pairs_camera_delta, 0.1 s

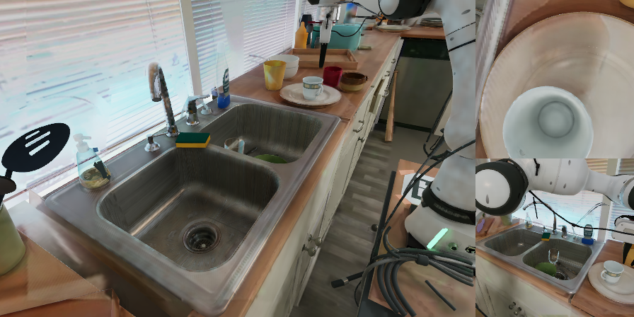R 352 -402 1075, -1 89 45, 28 -43 86, 28. Camera 445, -3 -82 -58

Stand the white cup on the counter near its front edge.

position x=-13 y=+18 z=+15 rotation rx=+0.0 ry=-0.1 rz=+0.1 grip=+1
